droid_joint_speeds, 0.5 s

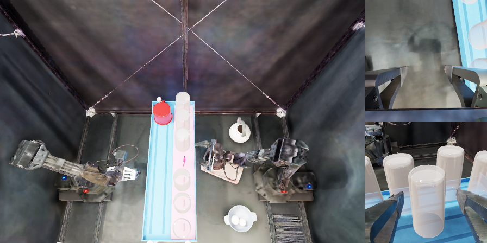R joints -21 10 57 -11 -66 4, 127 -44 165, 20 98 -4, 98 -20 1, 62. L joints -13 -31 66 36 50 -117, 44 273 83, 36 -28 -89, -17 -96 23, 62. Camera -208 -7 1213, 43 2 -90, 1 -100 -1

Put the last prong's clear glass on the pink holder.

[0.03, 0.12, -0.14, 0.02, 0.00, -0.01, 0.00, 0.00, 0.00, 0.00, 0.00, 0.00, 0.00, 0.01]
